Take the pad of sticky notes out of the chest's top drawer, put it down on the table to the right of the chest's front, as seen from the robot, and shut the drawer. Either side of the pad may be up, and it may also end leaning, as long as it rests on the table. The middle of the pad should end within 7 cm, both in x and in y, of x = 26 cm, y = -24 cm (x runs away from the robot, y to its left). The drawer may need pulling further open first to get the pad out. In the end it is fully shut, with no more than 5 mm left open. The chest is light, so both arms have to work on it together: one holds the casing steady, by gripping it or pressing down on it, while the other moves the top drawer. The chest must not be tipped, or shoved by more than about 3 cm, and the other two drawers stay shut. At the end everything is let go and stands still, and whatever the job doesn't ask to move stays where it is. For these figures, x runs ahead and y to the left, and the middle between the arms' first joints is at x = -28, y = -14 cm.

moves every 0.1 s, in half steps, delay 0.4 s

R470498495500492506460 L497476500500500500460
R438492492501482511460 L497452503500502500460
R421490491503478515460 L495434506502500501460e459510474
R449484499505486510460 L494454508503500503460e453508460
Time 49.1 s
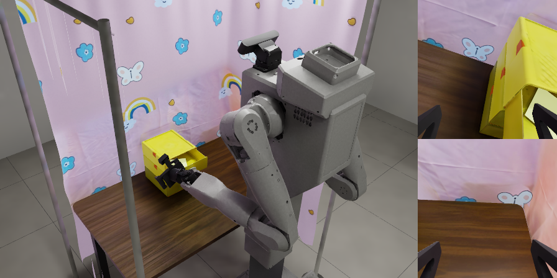C534 R542793697441538571576497565089e639780572 L444794614439536570564471571089e565780512

R454484498504488508461 L494460513500506503462
R437484488504482511478 L491460514497506503478
R422484484504476514500 L493452518e451512490
R421476485506476515500 L491458529502514507500e427514472
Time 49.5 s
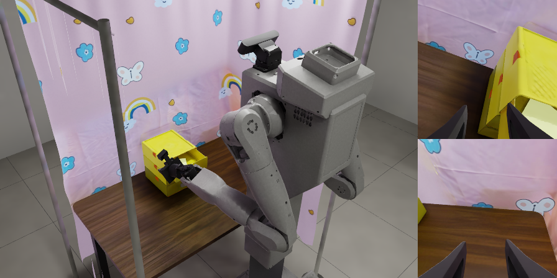C534 R532794695431533565569502572030e637782575 L443786614438537569563470572031e563780511

R428474486505478512500 L492482535498524509500
R429478482505478512500 L486498532495524509500
R428476476507476514500 L487500537496524507500
R430476478508476512500 L489498541495526509500e406506478
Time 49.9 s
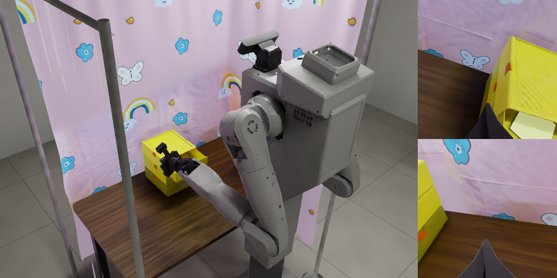C534 R519792691421527555559506581000e635784581 L443779616440537571565471570000e554782507

R433476477508478509500 L486500541495526509500e400504479
R434474476508478509500 L488500542495526509500
R435472471509476511500 L486500541495524509500
R438474471509476511500 L491500542496524507500
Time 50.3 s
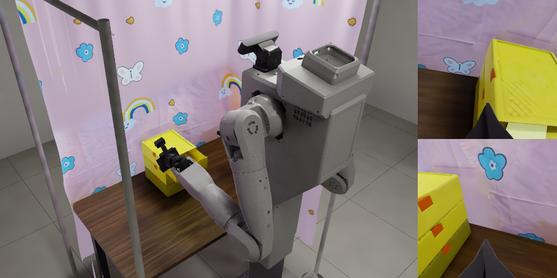C534 R505789686411518542544508589000e632786588 L441778622451536579577476559000e540784502

R441474468511476509500 L486498541495524509500
R439472464512476508500 L485500542495526509500e397488494
R443474465512478508500 L486500541495524509500e402484495
R447474463513476506500 L483498538497526510500
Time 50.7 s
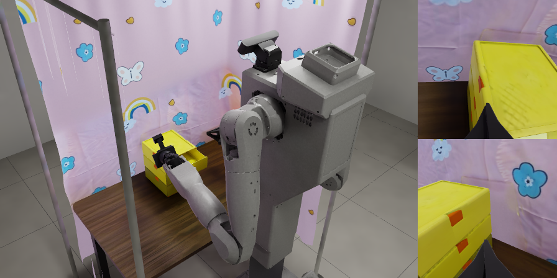C534 R492786680404510527528506596000e628788596 L440778631464536586587482545000e523784500

R448476459513474506500 L484496541497526510500
R454478464515478504500 L485498540495524509500
R456478463515478504500 L481496539497524510500
R455476454516474503500 L482496543497526510500
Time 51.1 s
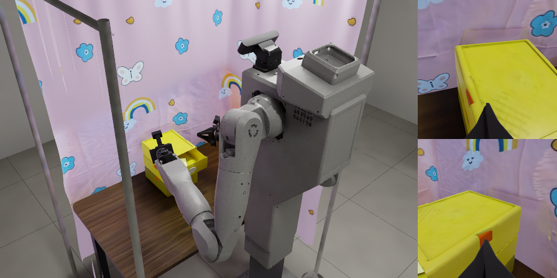C534 R481782671401503511511502599000e623789603 L439779639477538590595487529000e506782499

R460480461514478502500 L482498537495522509500
R461478462516478503500 L480496536497522510500
R460480451517474501500 L482500540497528510500
R470486461516480500500 L483500530496522507500
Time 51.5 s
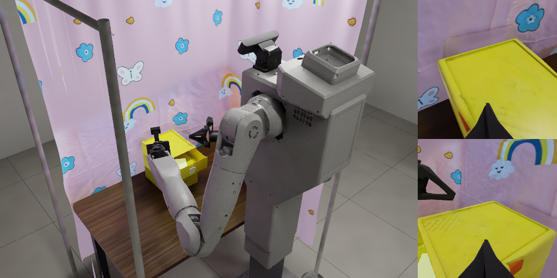C534 R471779662400500494494493600000e619790610 L438780647492539592599492512000e490779502

R471484463518480500500 L475506526499508507500
R470488449521474497500 L481516529500504506500
R479492466515480497500 L495520522
R480486470517482499500 L497518516
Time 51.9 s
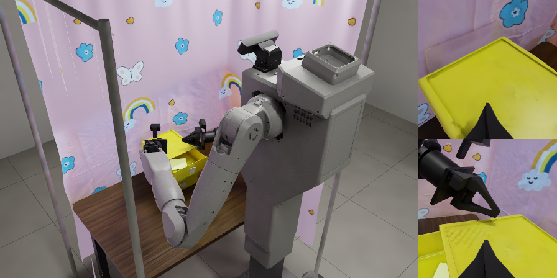C534 R463777651403501477477484596000e614789617 L437782654507542590600496494000e478775506

R478490458522476495500 L497518513
R480498444526470491500 L498518509
R480492452526472491500 L500518506
R484496463526474488500 L502508504
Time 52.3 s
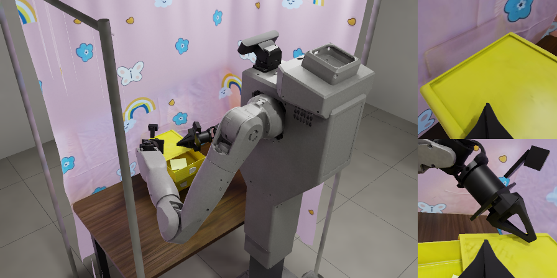C534 R459776643407505463463474589000e609789625 L434785658508544590600499491000e473774510

R489500467527474486500 L502502504
R495504472527476486500 L503502503
R497506476527476484500 L503504503
R500508484527478481500 L503502503
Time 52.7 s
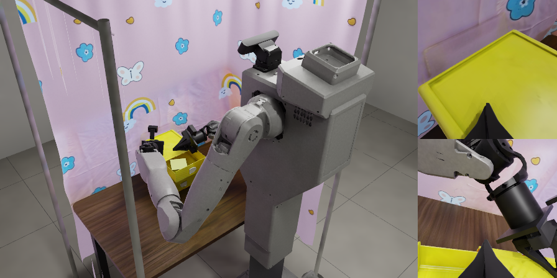C534 R455776631417518447444464575000e603787633 L433788659508543590600500491000e474775511

R501506490528480482500
R503504497528480482500
R507508501527480478500
R508506506527482478500
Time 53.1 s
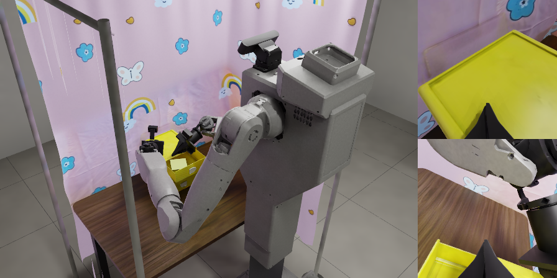C534 R455778623430535438429461558000e598784642 L433788659508543590600500491000e474775511

R508502512527484478500
R510502516527484478500
R509502521525486477500
R508498525525488477500
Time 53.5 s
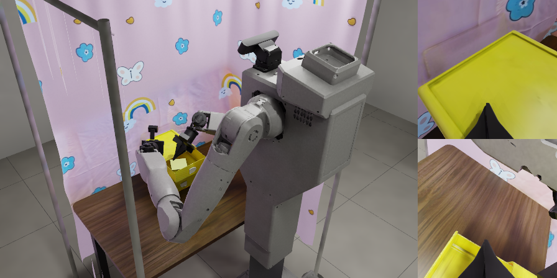C534 R456782620449558436414465536000e589777652 L433788659508543590600500491000e474775511

R506496526522490480500
R503492521517492486500
R501492517513494488500e475456545
R504494517512496486500e477452549
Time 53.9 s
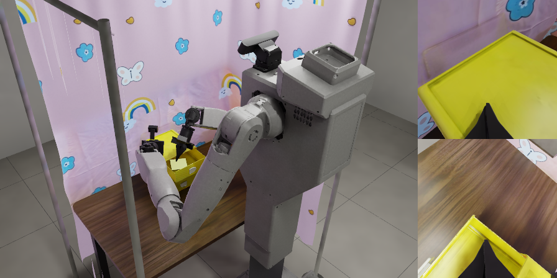C534 R460785622469576443405477521000e581771661 L433788659508543590600500491000e474775512

R505492522513496488500
R501488533513496490500
R502494523509498492500e485456540
R502498510505498497500e493468530
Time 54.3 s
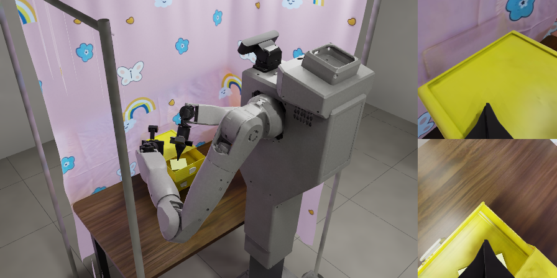C534 R462785623483584449402487512000e575764668 L433788659508543590600500491000e474775512

R501494511
R497492513
R500498506
hold
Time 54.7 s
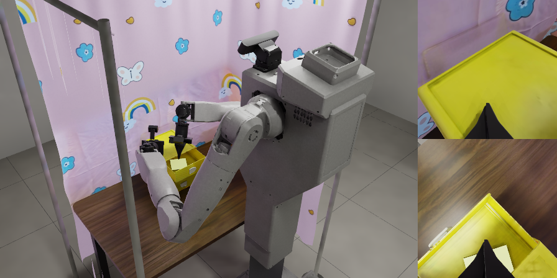C534 R462784626490588454401493509000e571758673 L433788659508543590600500491000e474775512

hold
hold
hold
hold
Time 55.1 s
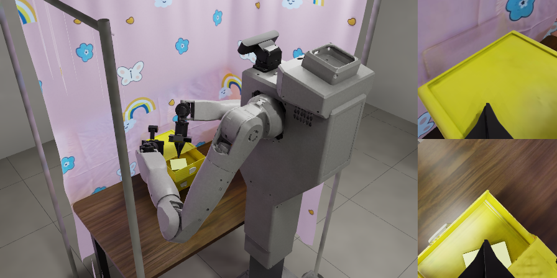C534 R462784627490589455401493509000e571756675 L433788659508543590600500491000e474775512

hold
R504528498 L500502500
R510558495 L498504499
R511556493 L500504500
R520552483504498495500e510498506 L499506502
R519542477511494496500e501488514 L500508500
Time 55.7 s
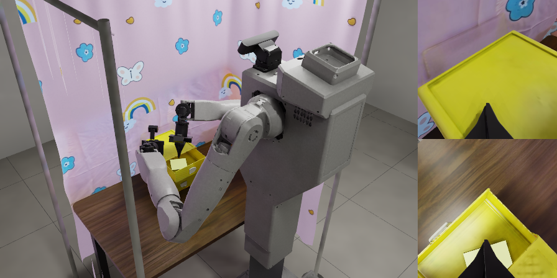C534 R462784627490589455401493509000e572756675 L433788659508543590600500491000e474775512

R522518474519488496500 L498508499
R522498471525484498500 L498508499
R524492463528482498500 L498506499
R523492454528482498500e455454519 L498506499
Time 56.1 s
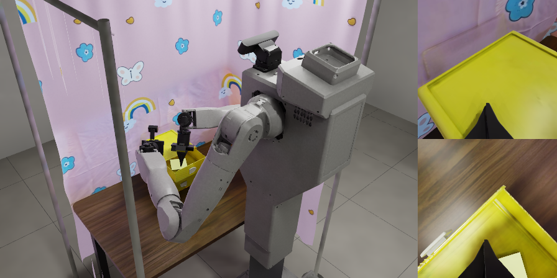C534 R465796625492590457400495507000e574757674 L433788660509542590600500490000e473775512

R527492447526480494500e446446520 L498508499
R526488451528480495500 L500506497
R522486456529480496500 L500506497
R524490453527480496500e436448501 L500506500
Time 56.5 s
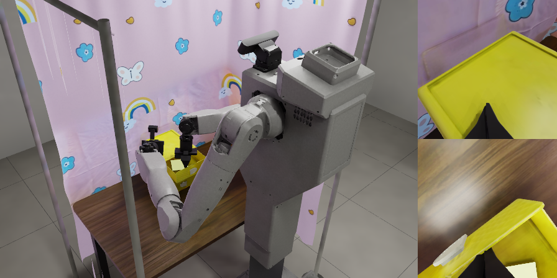C534 R471799620498597475400497497000e570753677 L433788660509542590600500490000e473775512

R521492457514488496500e453458503 L500506500
R510490469503496500500 L500506497
R495486509 L500504497
R492490543 L500504497
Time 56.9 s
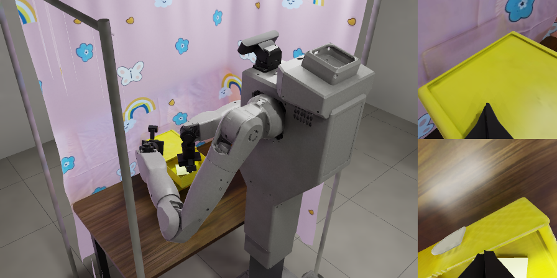C534 R476799612504600496401504484000e561744680 L433788660509542590600500490000e474775512

R485490564502500504500e515468531 L500502497
R481492563504502508500e515466531 L500498500
R482488553504502508500 L498496499
R489494538503502505500 L500498497
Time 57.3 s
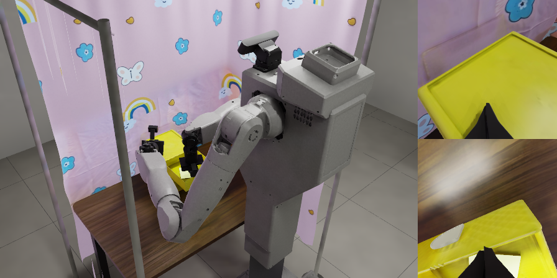C534 R479797608506600500402506479000e556739681 L433788660509542590600500490000e474775512

R494498529502500504500
R493498523
R493498520500500503500
R493498518
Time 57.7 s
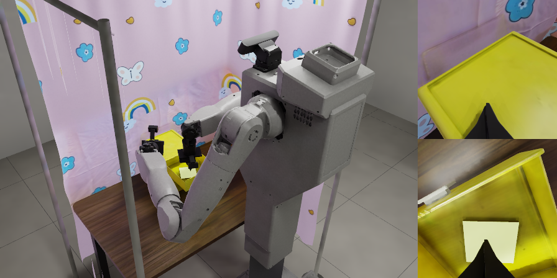C534 R475795620501600502402501480000e559734686 L433788660509542590600500490000e474775512

R494498516500500503500
R494498516502502504500
R493496518
R494496513
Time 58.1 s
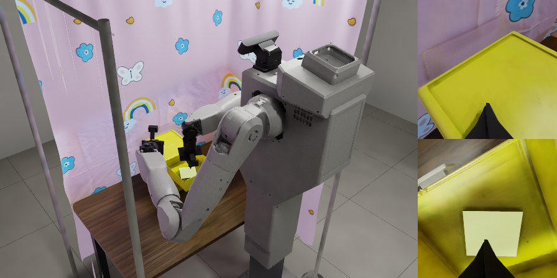C534 R475795623500600502402500480000e561734687 L433788660508542590600500491000e474775512

R495496506
R496498502
R497498500
R496498499
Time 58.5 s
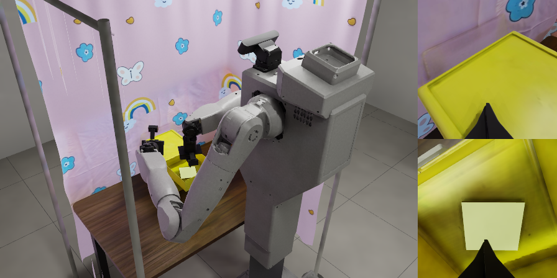C534 R475796626499600504402499481000e562733688 L433788660508542590600500491000e474775512

hold
hold
hold
hold
R499506502499498502540
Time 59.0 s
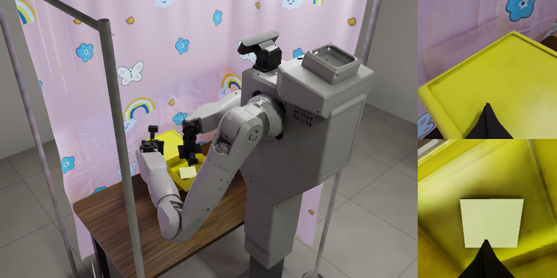C534 R474795627498600504402499481000e563733688 L433788660508542590600500491000e474775512

R497512503499498502540
R497518503500500500540
R499522504500502500540
R499522502500500500540
R499522502500500497532
R499522502500500497515e505522488
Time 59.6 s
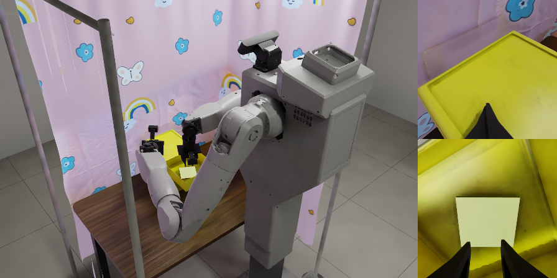C534 R473795627497600503402497480030e563733688 L433788660508542590600500491000e474775512

R500522500500500500505e508526488
R504526495
R503524497
R500522500
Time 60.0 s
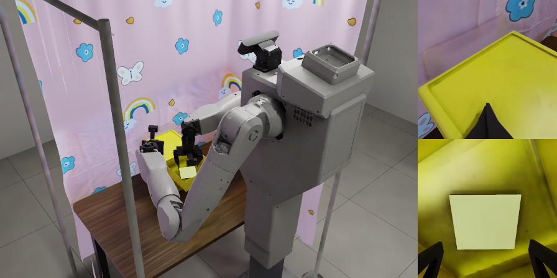C534 R472799630497600504402497481086e563735688 L433788660508542590600500491000e474775512

R501522498
R504518495
R505518494e506522487
R501518496e506524487
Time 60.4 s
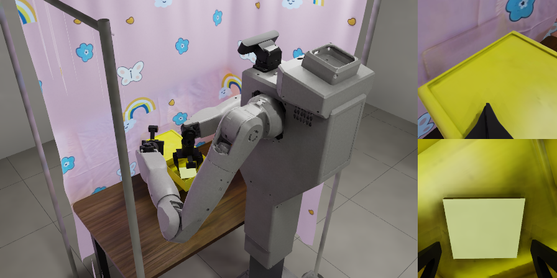C534 R471803630496600503402497481088e564738686 L433788660508542590600500491000e474775512

R505524494
R505520494
R504512495
R501510496
